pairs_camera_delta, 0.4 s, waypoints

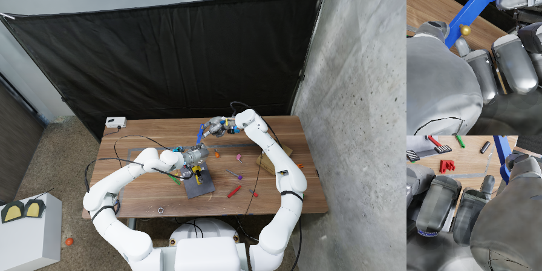R -5 3 1190, -67 73 14, 13 30 -95, 25, tips -40 -147 231, -39 -181 233, -13 -144 130, 6 -146 130, 25 -150 123. L -32 64 1199, -5 -53 84, 98 15 16, 13, tips -33 151 233, -34 172 232, -12 143 138, 9 144 134, 28 149 125. Camera 1391, -2 -56 -83

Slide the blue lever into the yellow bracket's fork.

R: position x=-21 y=+27 z=+4 rotation rx=-0.1 ry=-0.1 rz=-0.1 grip=+1 | L: position x=+0 y=+0 z=+0 rotation rx=+0.0 ry=+0.1 rz=+0.0 grip=-13 thumb thumb_x=+0 thumb_y=+0 thumb_z=+0 index index_x=+0 index_y=+0 index_z=+0 ring ring_x=+0 ring_y=+0 ring_z=+0
